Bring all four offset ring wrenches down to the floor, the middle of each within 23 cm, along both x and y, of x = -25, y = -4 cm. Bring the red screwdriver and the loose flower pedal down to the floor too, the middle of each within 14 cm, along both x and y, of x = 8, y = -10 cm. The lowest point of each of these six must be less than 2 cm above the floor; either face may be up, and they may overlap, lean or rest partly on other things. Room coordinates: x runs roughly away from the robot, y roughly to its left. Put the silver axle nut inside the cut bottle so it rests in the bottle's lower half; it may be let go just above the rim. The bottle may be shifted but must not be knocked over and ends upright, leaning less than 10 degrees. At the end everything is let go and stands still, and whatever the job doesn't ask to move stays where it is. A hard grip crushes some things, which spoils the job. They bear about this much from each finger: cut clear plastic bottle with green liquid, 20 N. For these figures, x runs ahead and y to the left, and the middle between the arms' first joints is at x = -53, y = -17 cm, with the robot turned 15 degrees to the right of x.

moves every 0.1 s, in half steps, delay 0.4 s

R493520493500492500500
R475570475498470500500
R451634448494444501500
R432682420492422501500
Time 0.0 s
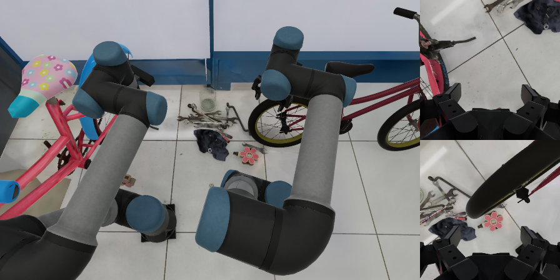C562 R548686381501600499579499439085 L430685370500600501583501444085

R430694400492416503500
R438672399494424503500
R460618423494448503500
R480556462496476500500
R495516487498494500500
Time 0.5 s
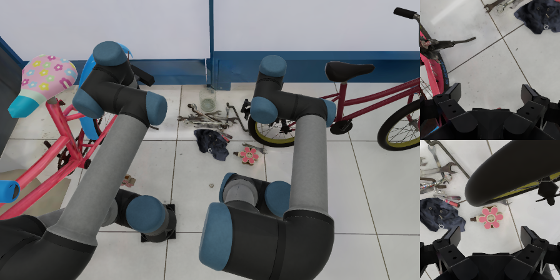C562 R538715369501600496597498477085 L430685370500600501583501444085

R498502496
R498502496
R498502496
R498502498
hold
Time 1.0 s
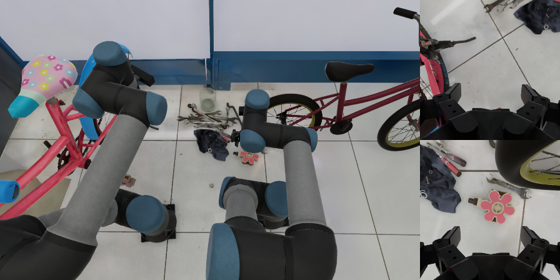C562 R533729360501600494600499499085 L430685370500600501583501444085

R504514496500494500500
R517540494498484500500
R530574487498470500500
R534592480496462502500
R531588473496460502500
R522562478496472502500
R511530487498486500500
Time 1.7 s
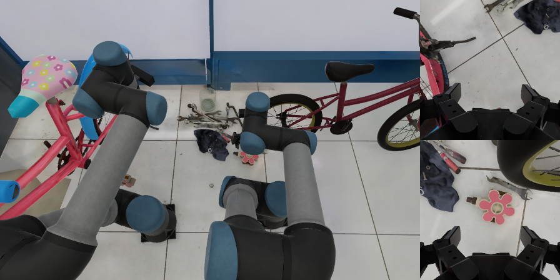C562 R534734359501600493600499506085 L430685370500600501583501444085

R504508496
hold
hold
hold
R500512498
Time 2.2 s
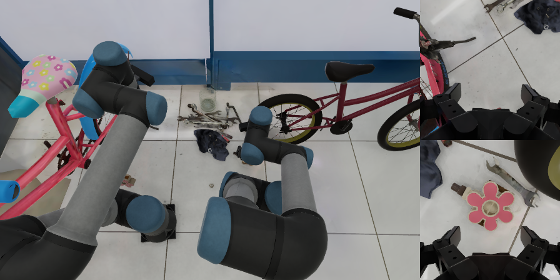C562 R539748355502600492596500527085 L430685370500600501583501444085

R500524498
R500530496
R502528498 L500498500
R502526498
R502526498 L500496500
R500526496 L500494500
R500526496 L500492500
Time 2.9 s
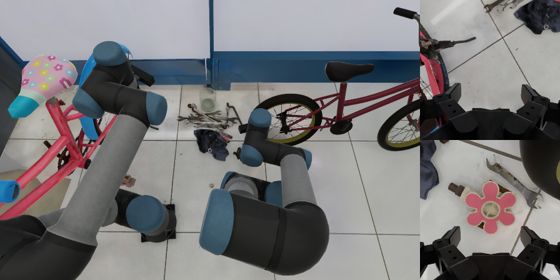C562 R539752354503600492596500527085 L430685370500600501583501444085

R500528498 L500492500
R499520506 L500490500
R497514510 L500490500
R496508516 L500488500
R494508515 L500488500
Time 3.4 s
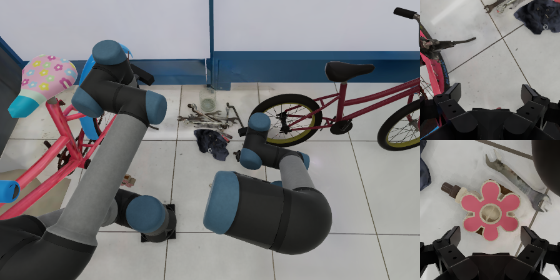C562 R540758354503600492596500527085 L430684370500600501583501444085

R496506518 L500486500
R494506515 L500486500
R497502512 L500484500
R497500506 L500482500
L500482500
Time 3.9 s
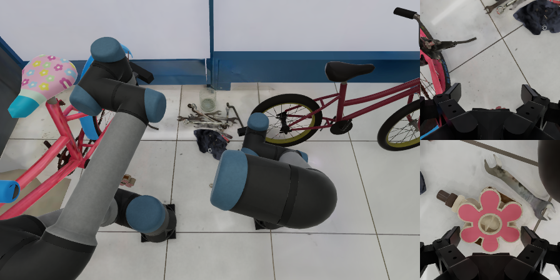C562 R539760357503600491596500527085 L430681370500600502583501444085

L500482500
L500480500
L500478500
R500498502500500500460 L500476500
R500494502500500500460 L500476500
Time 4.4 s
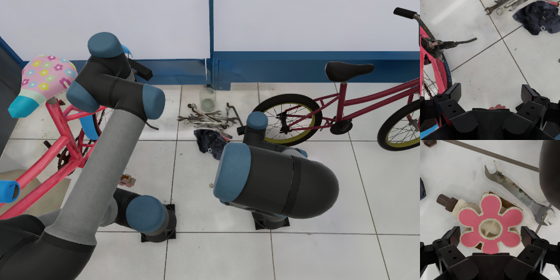C562 R539761358503600491596500527085 L430677370500600502583501444085

R500494502500500500460 L500474500
R500494500 L500474500
R500496500 L500474500
R500494500 L500472500
R498482502 L500470500
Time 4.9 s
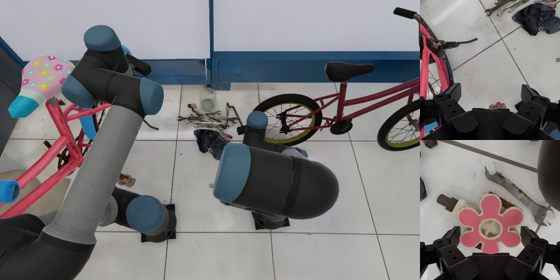C562 R539760358502600491596500527084 L430672370500600502583501444085

R498468504 L500470500
R489464505 L500476500
R483470504 L500480500
R477476504 L500484500
R479474504 L500484500
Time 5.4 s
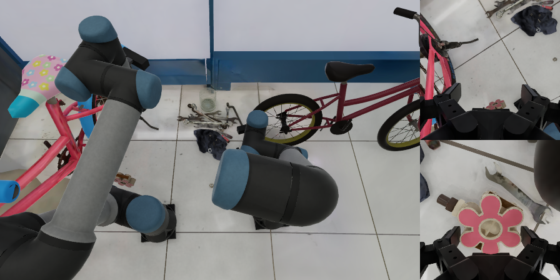C562 R538757358502600491596500527084 L430666370500600502583501444085

R483480504 L500490500
R481482504 L500490500
R477486504 L500492500
R474482503 L500488500
R474482503 L500490500
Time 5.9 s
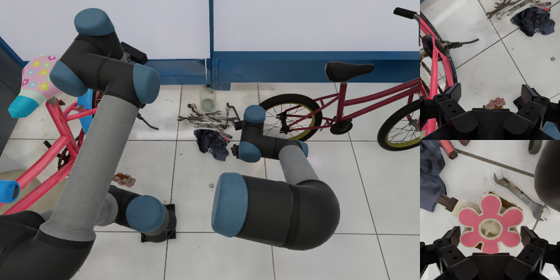C562 R535751359502600491596500527084 L430662370500600502583501444085

R474480503 L500490500
R471480505 L500490500
R473482505 L500490500
R473482505 L500490500
R474482503 L500490500
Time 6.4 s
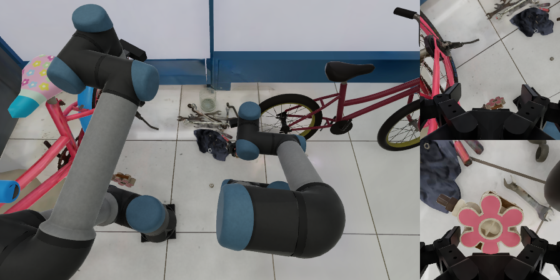C562 R529747360502600491596500527084 L430660370500600502583501444085

R472482503 L500488500
R472482503 L500488500
R474482503 L500490500
R474482503 L500490500
R474484503 L500490500
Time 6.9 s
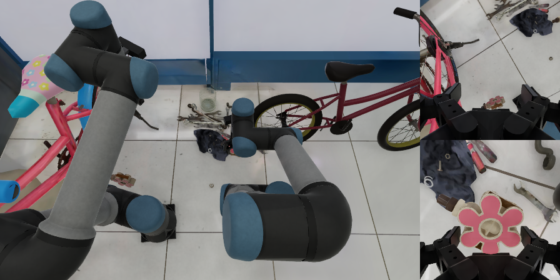C562 R523743361503600492596500527084 L430658370500600502583501444085

R478488502 L500492500
R478486502 L500492500
R477486504 L500490500
R473482505 L500488500
R474484503 L500490500
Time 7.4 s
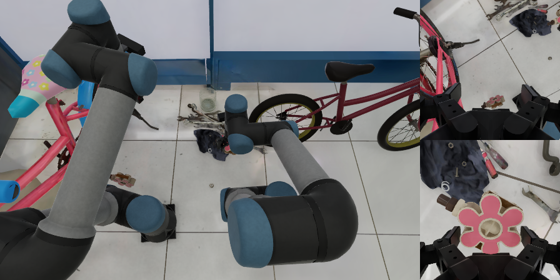C562 R517739362502600492596500527084 L430655370500600502583501444085

R476484501 L500490500
R478486502 L500490500
R479488504 L500492500
R480488502 L500494500
R484490502 L500494500
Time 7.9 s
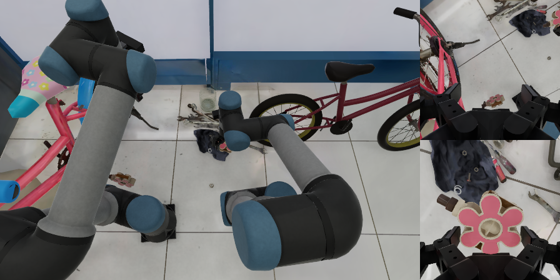C562 R511735363502600492596500527084 L430653370500600502583501444085

R465478504 L500480500
R447466508 L500466500
R455472505 L500472500
R482488502 L500488500
hold
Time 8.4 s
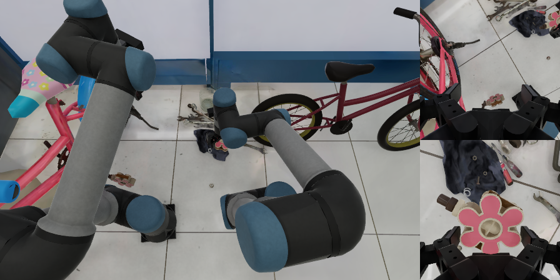C562 R507732363502600492596500527084 L430651370500600501583501444085

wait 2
R497500508500498500490
R487496529500488500490
R471492561500476500490
R452492593500462500490
R435498620502452500490
R417508638502444500490
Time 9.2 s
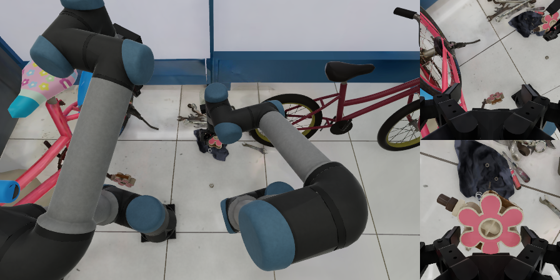C562 R500728366503600492596500529084 L430648370500600501583501444085

R404524649502438500490
R389544653500436500490
R381564648500434500490
R379578636500436500490
R385588618500440500490
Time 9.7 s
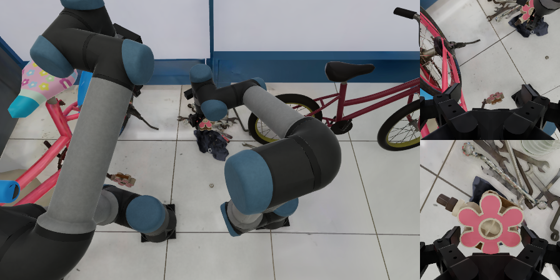C562 R485729392505600494579500562084 L430648370500600501583501444085

R393592597498446498490
R407588576498454498490
R428574553500464498490
R456550532500478500490
R481524512500490500490
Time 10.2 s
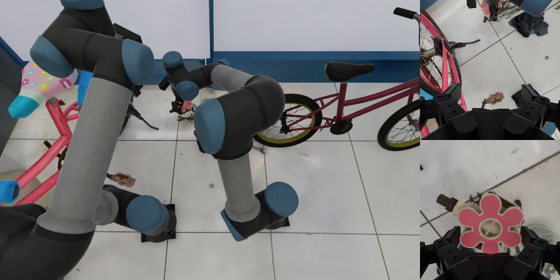C562 R459745422507600497541500591084 L430648370500600501583501444085

R496508504
hold
hold
hold
R500512498
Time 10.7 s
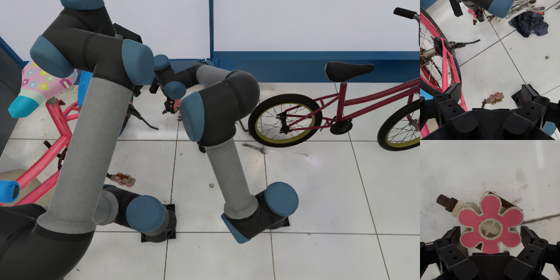C562 R450755429508600498525500597084 L430648370500600501583501444085

R500522498
R500526498
R500526500
R500516498500500500514
R500510498
R500502498
hold
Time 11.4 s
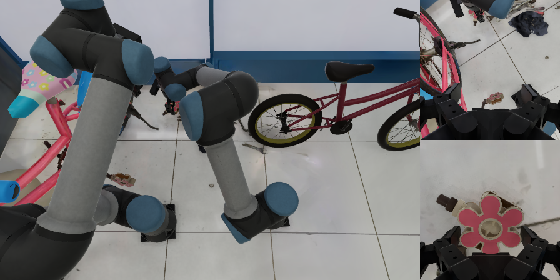C562 R449759430508600498525500597084 L430648370500600501583501444085

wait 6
R500484500
R498468500
R507450495502496498500
R515440490504492498500
R535438478510486499460
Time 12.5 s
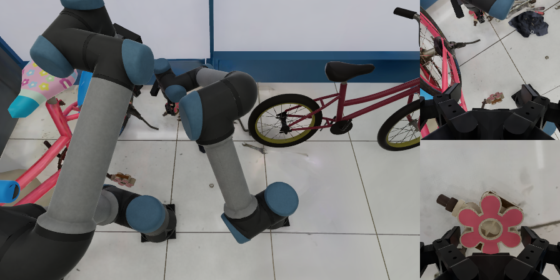C562 R449760429508600498525500597085 L430648370500600501583501444085

R550440469512482499460
R539462478510486499460
R519478494504494498490
R501492506
R502494504
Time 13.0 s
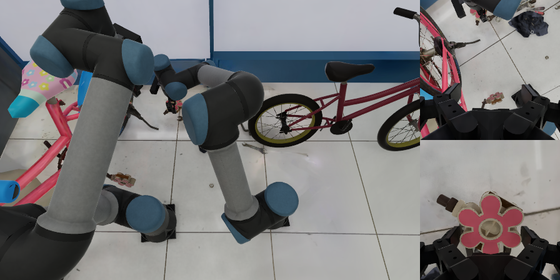C562 R454749425509600502518496598084 L430648370500600501583501444085

R502496504
R502496502
R502496502
hold
hold
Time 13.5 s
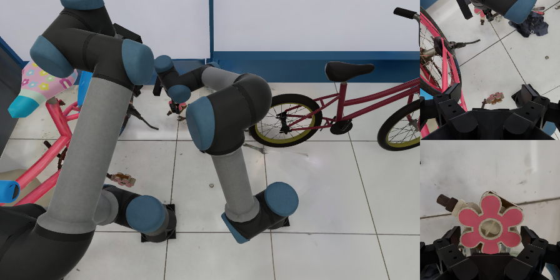C562 R456747424510599504515494599084 L430648370500600501583501444085

hold
R515498496
R551496477502498500490
R596494450
R629494425504494500490
R634498412504494500490
R618504416504494500490
R579504438
R537504470
R509500493
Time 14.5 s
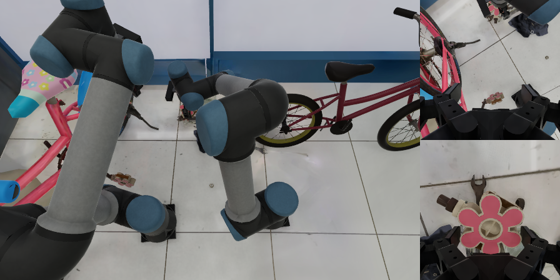C562 R477746413510599506512492599084 L430648370500600501583501444085

hold
hold
hold
hold
R488500501
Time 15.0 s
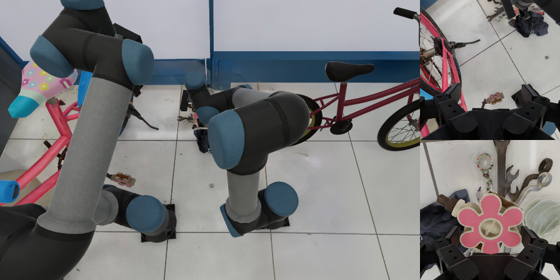C562 R486746405509599507511491599084 L430648370500600501583501444085

R478496502
R468494503498502500490
R474496501
R472498503498504500490
R470500503
R463498504498504500490
R465498504
R465498504496502500490
R465498504
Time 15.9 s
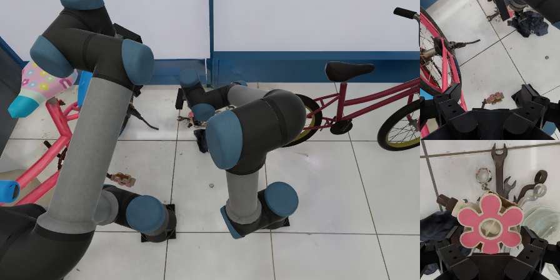C562 R480744406509599507513492599084 L430648370500600501583501444085

R474500501
R475502505498502502490
R473506509
R466506514496504502490
R466506512
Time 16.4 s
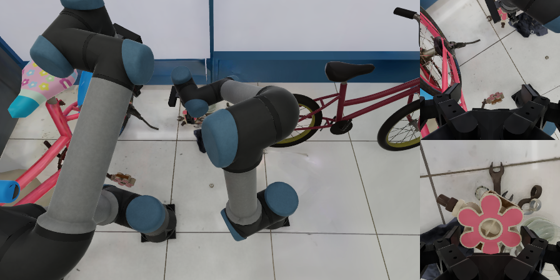C562 R474743408510599505515493599084 L430648370500600501583501444085

R468506513496504500490
R466506512
R473506509
R477508512498502500490
R478512514
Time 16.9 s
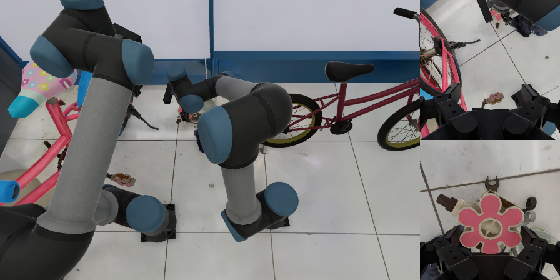C562 R468743411509600503517495598083 L430648370500600501583501444085

R474514519498504500490
R474514519
R474514519498502500490
R474514519496502502490
R478512514
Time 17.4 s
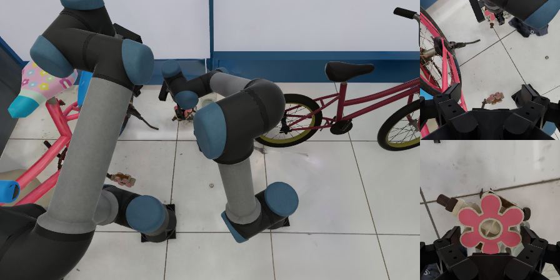C562 R464744414509600502519496598083 L430647370500600501583501444085

R478512516
R480512518498502500490
R476514522
R476514520498504500490
R476516520
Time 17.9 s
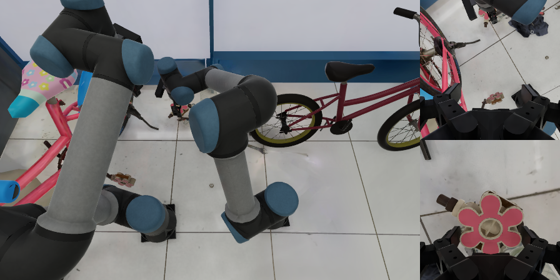C562 R459746419509600501521498598083 L430647370500600501583501444085

R476516520496504500490
R483512512
R483514510
R483516508
R481520512498502500490
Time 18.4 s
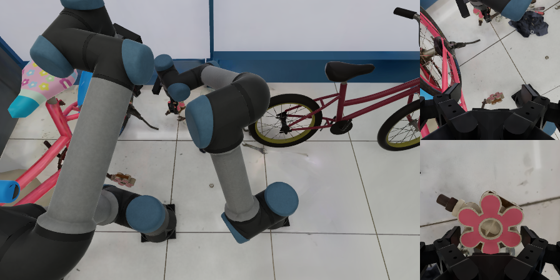C562 R454749425509600500523498597083 L430647370500600501583501444085

R483518510
R485516508
R489516505
R492518501
R492520499
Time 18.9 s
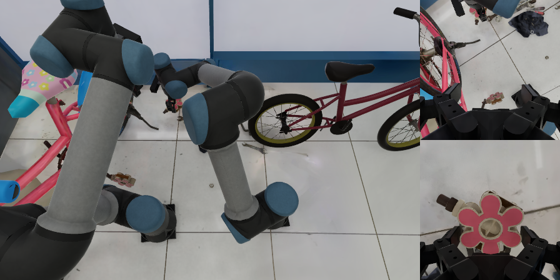C562 R451751428509600498525499597083 L430647370500600501583501444085

R492518499
R492514499
R494514497
R494514497
R494516497
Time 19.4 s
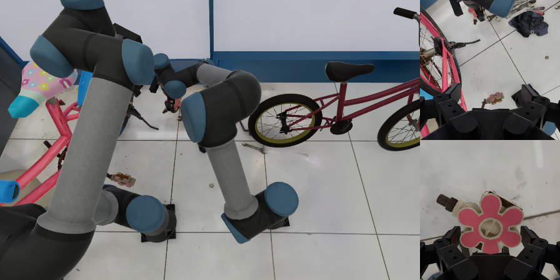C562 R450754429509600498525500597083 L430647370500600501583501444085

R494516495
R496514496
R496514496
R496514496
R496514496
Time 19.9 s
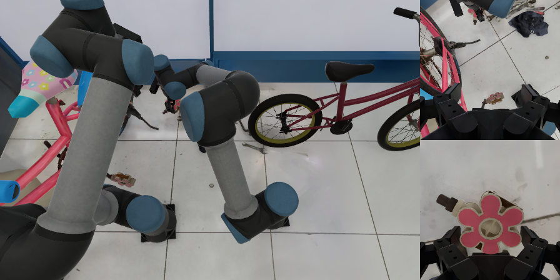C562 R450756430509600498525500597083 L430647370500600501583501444085

R496512496
R496514496
R497514494
R497514494
R497512494
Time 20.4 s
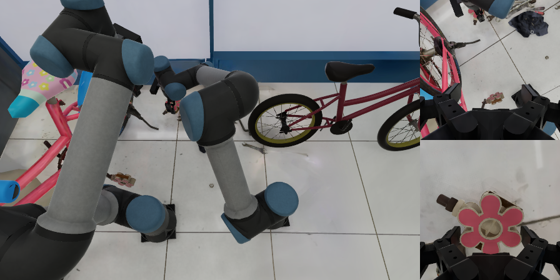C562 R450757430509600498525499597083 L430647370500600501583501444085

R496514496
R496514496
R496514496
R497512494
R497510494498500500514
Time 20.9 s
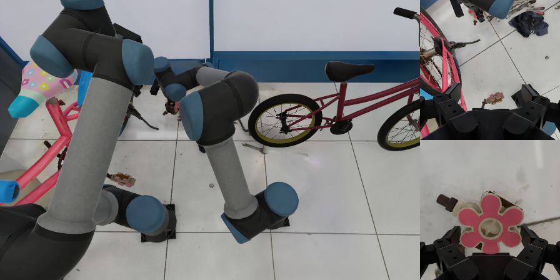C562 R450758430509600498525499597083 L430647370500600501583501444085

R497510494
R496508496
R498508496
R498504496
R498504498
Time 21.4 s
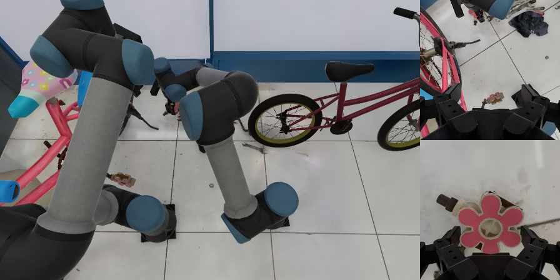C562 R450759430509600498525500597085 L430647370500600501583501444085

hold
hold
hold
hold
hold
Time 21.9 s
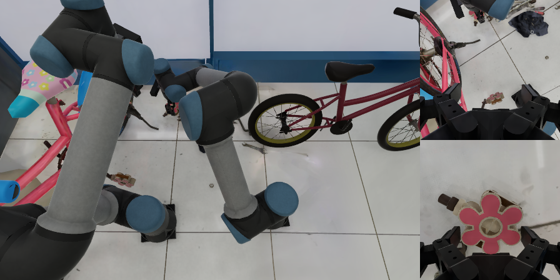C562 R449760429509600498525500597085 L430647370500600501583501444085

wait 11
R500482500
R498466500
R507448495502496500500
R515440490506494501500
R537438478510486499460
R552442469512482499460
R541464478508486499460
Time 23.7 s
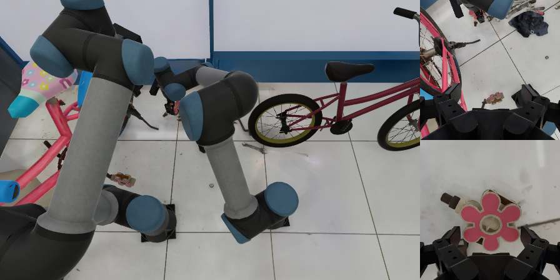C562 R449757429509600497525501597085 L430647370500600501583501444085

R519480492504494500460
R504494504502500500468
R504496502502500500479
R504496502502500500493
R504496502
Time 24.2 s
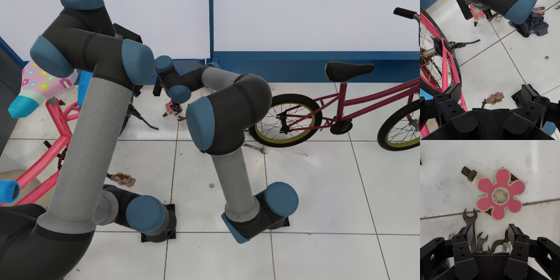C562 R456747424509599504515495599041 L430647370500600501583501444085

R504496502
R502496502
R502498500
hold
hold
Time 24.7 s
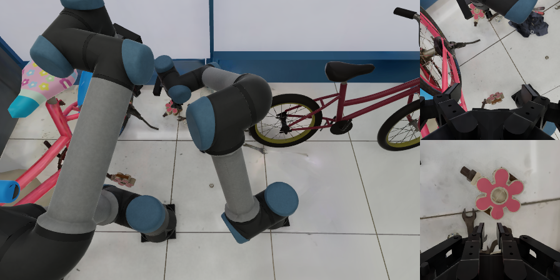C562 R456747424509599504515494599019 L430647370500600501583501444085

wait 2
R515498496
R551496477
R596494450502496500500
R629496425502494498500
R634500412504494498500
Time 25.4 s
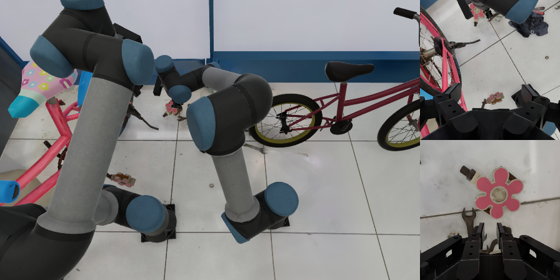C562 R457746424509599505515494599019 L430647370500600501583501444085

R616504416504496498500
R577504438
R535502472
R509502493
hold
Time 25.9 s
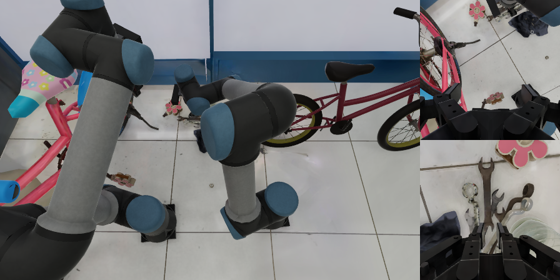C562 R482746408510599507512492599019 L430647370500600501583501444085

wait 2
R500514500
R502526502
R504532502
R504534500
R504536500
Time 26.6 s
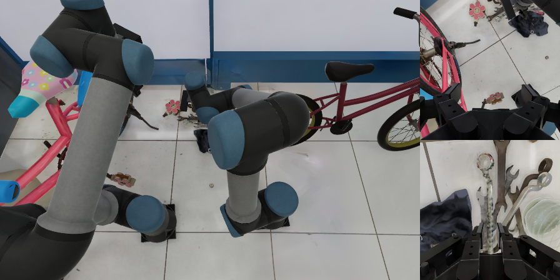C562 R487746405510599508511491599019 L430647370500600501583501444085

R504534500
R504530500
R502524498
R502520498
R502516498
